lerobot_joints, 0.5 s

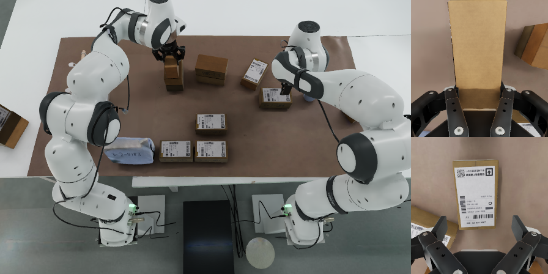R joints 3 -7 5 -128 0 122 104, 498 -323 142, -1 0 -100, -100 6 1, 88. L joints -21 17 -7 -91 3 111 -26, 608 170 171, -1 1 -100, 3 -100 -1, 55. Camera -140 10 1135, 37 1 -93, -1 -100 -1
{"right_j1.pos": 3.0, "right_j2.pos": -6.7, "right_j3.pos": 5.0, "right_j4.pos": -127.8, "right_j5.pos": 0.0, "right_j6.pos": 121.9, "right_j7.pos": 104.1, "right_grip.pos": 100, "left_j1.pos": -20.8, "left_j2.pos": 17.1, "left_j3.pos": -6.9, "left_j4.pos": -91.4, "left_j5.pos": 2.8, "left_j6.pos": 110.8, "left_j7.pos": -26.4, "left_grip.pos": 62}

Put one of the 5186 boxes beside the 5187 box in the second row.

{"right_j1.pos": 4.2, "right_j2.pos": -8.2, "right_j3.pos": 5.0, "right_j4.pos": -126.0, "right_j5.pos": 5.0, "right_j6.pos": 117.3, "right_j7.pos": 90.8, "right_grip.pos": 100, "left_j1.pos": -19.7, "left_j2.pos": 11.4, "left_j3.pos": -9.1, "left_j4.pos": -93.9, "left_j5.pos": 0.7, "left_j6.pos": 109.6, "left_j7.pos": -12.0, "left_grip.pos": 17}
